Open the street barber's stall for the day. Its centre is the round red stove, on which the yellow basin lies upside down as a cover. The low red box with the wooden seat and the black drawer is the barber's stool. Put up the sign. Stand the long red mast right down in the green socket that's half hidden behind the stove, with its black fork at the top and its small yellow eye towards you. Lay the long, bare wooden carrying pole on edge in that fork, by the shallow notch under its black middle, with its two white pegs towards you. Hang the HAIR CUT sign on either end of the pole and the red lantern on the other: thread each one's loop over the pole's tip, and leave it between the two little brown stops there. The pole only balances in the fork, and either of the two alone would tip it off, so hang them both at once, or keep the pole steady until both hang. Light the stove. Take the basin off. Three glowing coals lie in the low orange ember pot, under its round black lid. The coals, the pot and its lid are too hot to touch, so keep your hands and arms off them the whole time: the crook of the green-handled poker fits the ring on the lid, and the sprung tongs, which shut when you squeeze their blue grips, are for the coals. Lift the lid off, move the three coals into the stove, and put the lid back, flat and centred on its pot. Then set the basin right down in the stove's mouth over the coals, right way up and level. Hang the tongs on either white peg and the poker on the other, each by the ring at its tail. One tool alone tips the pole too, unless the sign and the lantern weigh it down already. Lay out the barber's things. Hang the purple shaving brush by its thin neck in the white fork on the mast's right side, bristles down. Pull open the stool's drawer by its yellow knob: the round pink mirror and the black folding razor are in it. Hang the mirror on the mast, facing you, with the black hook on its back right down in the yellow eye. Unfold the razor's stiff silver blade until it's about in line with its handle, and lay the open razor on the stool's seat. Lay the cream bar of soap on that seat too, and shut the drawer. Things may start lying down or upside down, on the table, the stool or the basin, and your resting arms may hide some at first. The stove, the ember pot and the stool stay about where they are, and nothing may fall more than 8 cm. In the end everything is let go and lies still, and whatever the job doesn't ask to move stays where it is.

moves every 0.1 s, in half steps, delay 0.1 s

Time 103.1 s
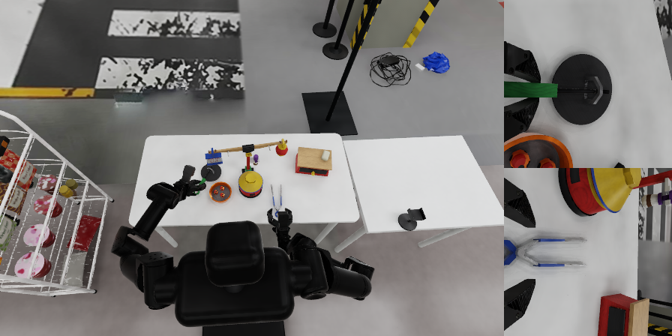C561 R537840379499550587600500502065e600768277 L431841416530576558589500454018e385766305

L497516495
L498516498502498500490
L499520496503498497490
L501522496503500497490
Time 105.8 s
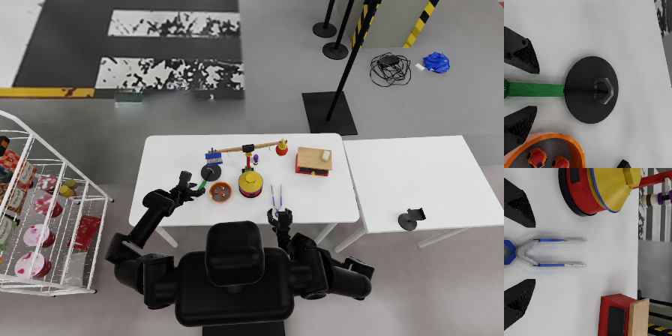C561 R537840379499550587600500502065e600768277 L428840410531573561589500455040e380766298

L564444476502508498500
L564462494502506500500
L571474499502506500500
L574470500502506500500
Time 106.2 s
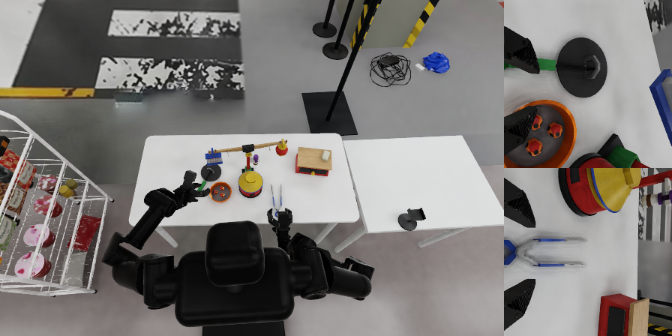C561 R537840379499550587600500502065e600768277 L439831406533573560588500452040e379765297

L574472500502506500500
L574470502
L572472501502504498500
L574470500502506498500
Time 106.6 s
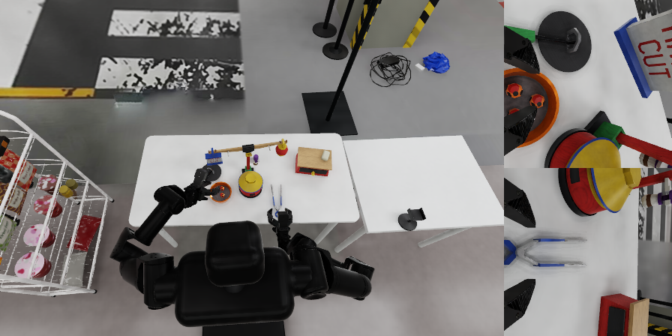C561 R537840379499550587600500502065e600768277 L453825406535572560586500449040e385768302

L572472501502506500500
L574470500502506500500
L573472499500506500500
L572470501500506500500
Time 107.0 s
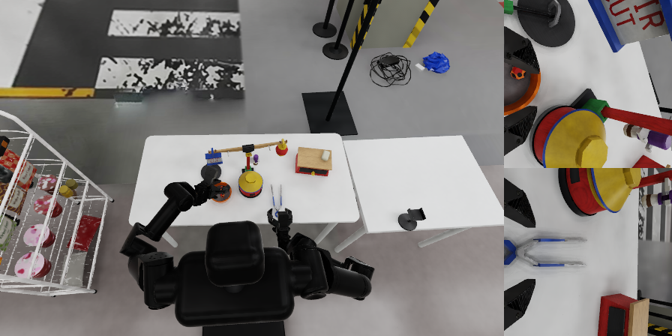C561 R537840379499550587600500502065e600768277 L468819406538572558584500446040e394771308

L570470501502506500500
L568472502
L566478500500504500500
L545484501
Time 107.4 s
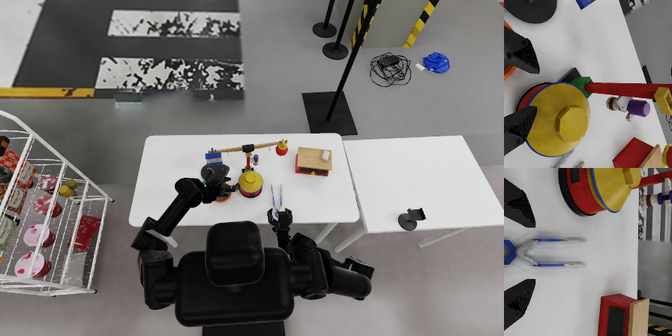C561 R537840379499550587600500502065e600768277 L480815406539571558582501443040e401772313

L533488501502502500500
L531488502502502500500
L535488499
L527490500
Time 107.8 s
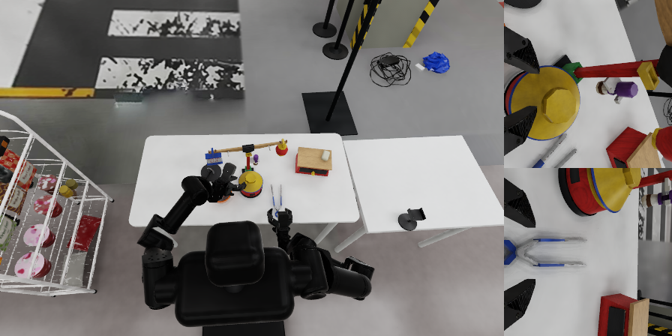C561 R537840379499550587600500502065e600768277 L487812406541571558581500442040e406773315

L522494499500502500500
L518494500e499488516
L516494501e498486517
L511496504
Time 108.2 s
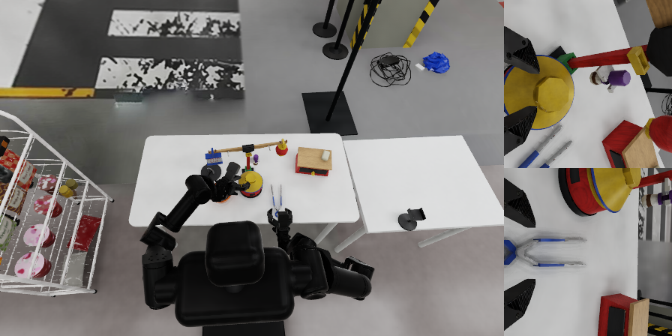C561 R537840379499550587600500502065e600768277 L492810406542570557581500441040e408772317

L513496501500502502500
L516494499
L510496500
L504500499
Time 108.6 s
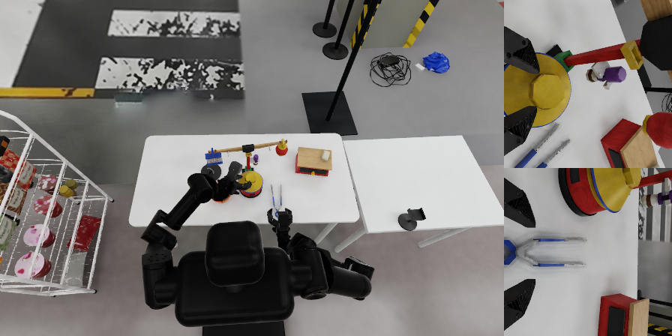C561 R537840379499550587600500502065e600768277 L494809406542571557580501441040e409771319

hold
hold
L513520514500500500533
L522534526498500500533
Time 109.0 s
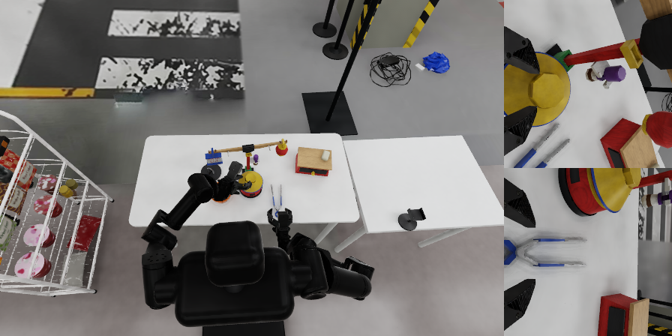C561 R537840379499550587600500502065e600768277 L494810407542570558581501441043e410771319

L525538523498502498526
L519528521500502500512
L511522514
L513516512
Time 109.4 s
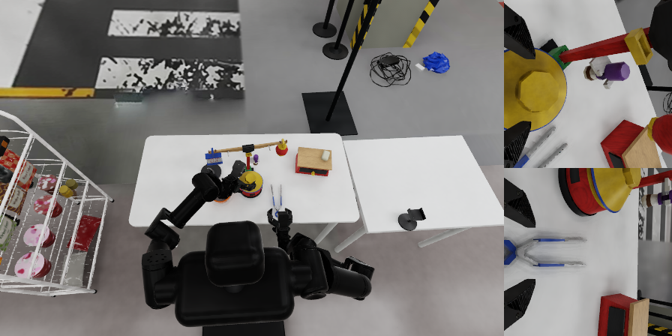C561 R537840379499550587600500502065e600768277 L498816411542571557580500440072e412770322

L511514512
L510514508e501488512
L510510508e499486513
L503512512
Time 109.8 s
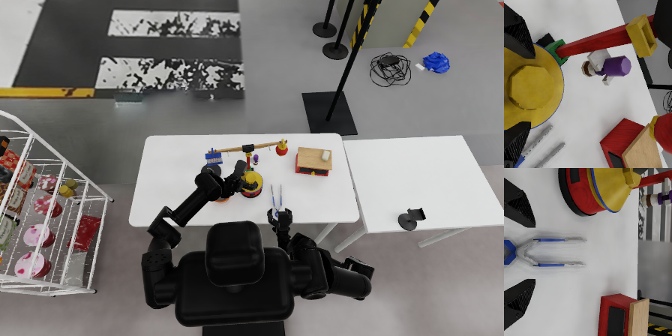C561 R537840379499550587600500502065e600768277 L501819413543571556580500440072e414769323

L502512510
L508512507
L507506505
L505502503
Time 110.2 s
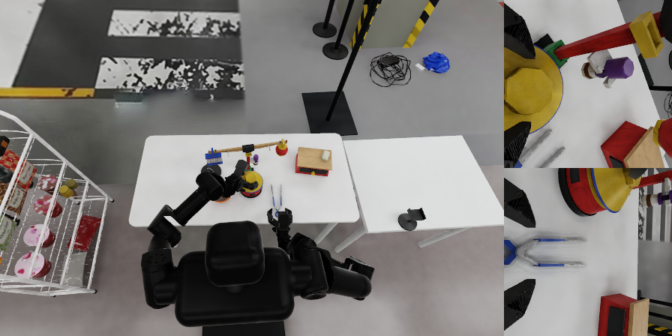C561 R537840379499550587600500502065e600768277 L501821415542571557580500440072e414768324

hold
hold
hold
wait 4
L500500500500500500460
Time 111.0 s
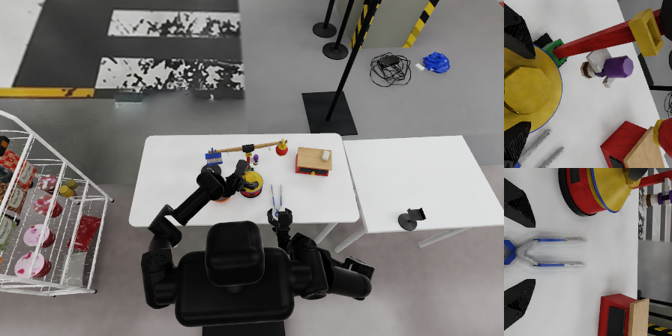C561 R537840379499550587600500502065e600768277 L501821415542571557580500440072e415768325

L500500500500500500460
L500500500500500500460
L500500500500500500460
L500500500500500500460
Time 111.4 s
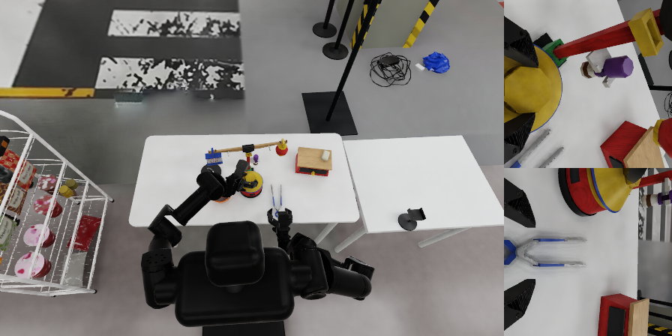C561 R537840379499550587600500502065e600768277 L501821415542571557580500440054e415768325

L500500500500500500460
L481468496499494494490
L461436492499490488490
L437444493502484483490
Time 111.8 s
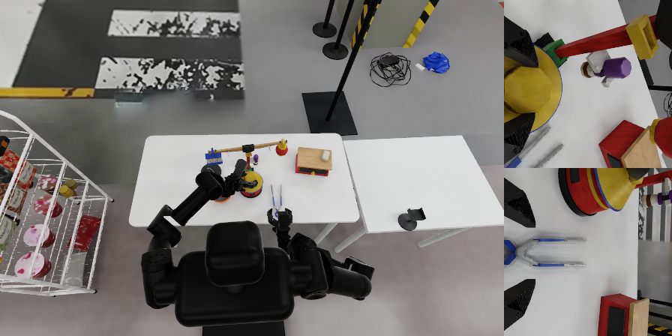C561 R537840379499550587600500502065e600768277 L500817414543570557581498442054e413768323

L428470489502482481490
L431492482500484482490
L431488484502484481490
L431486482502482481490
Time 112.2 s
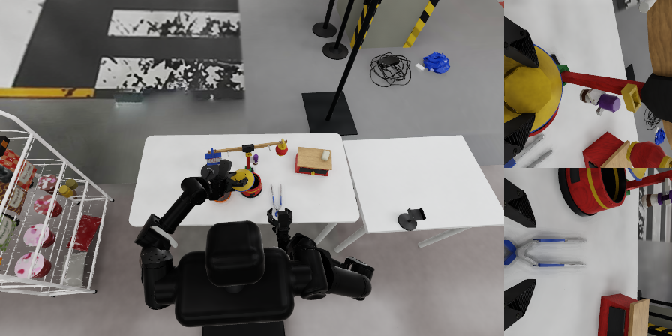C561 R537840379499550587600500502065e600768277 L487811412545564563586488451054e402772314

L431488482500484482490
L431488482500484482490
L427486485500482482490
L431488484500482482490
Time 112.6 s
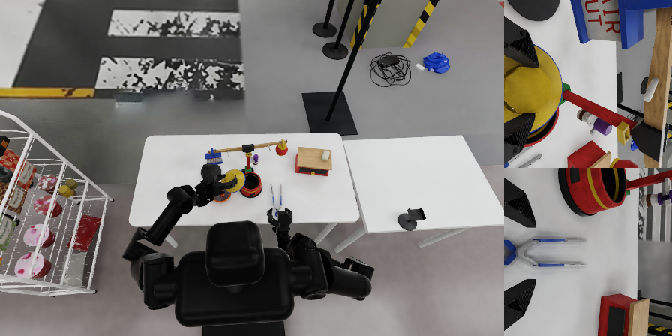C561 R537840379499550587600500502065e600768277 L473808409545557568589476461054e392774301

L431488484500484482490
L428488481500484482490
L429490483501482484490
L429488483502482481490
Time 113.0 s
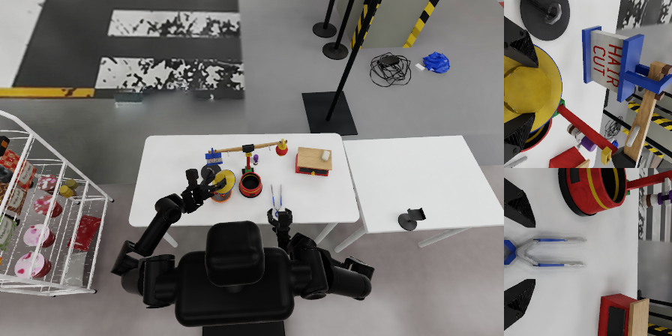C561 R537840379499550587600500502065e600768277 L459805406544551574589464472054e385773289

L428488481502484481490
L429490483501484484490
L429490483501482484490
L427488483500482482490
